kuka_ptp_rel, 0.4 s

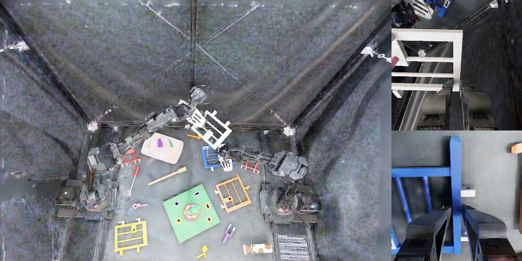R joints -35 13 26 2 51 133, 200 -171 17, -4 -1 -100, -98 -18 4, 12. L joints 31 24 -44 7 65 -19, 325 -51 352, 43 -57 -70, 71 70 -13, 9. Camera -197 -1 1249, 44 -2 -90, 2 -100 3

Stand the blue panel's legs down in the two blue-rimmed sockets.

R: PTP_REL {A1 -2.44, A2 -5.88, A3 -1.86, A4 0.77, A5 7.91, A6 -2.94}
R: GRIP(0.0)
L: PTP_REL {A1 0.86, A2 -1.12, A3 2.36, A4 -1.15, A5 1.87, A6 2.34}
L: GRIP(0.0)
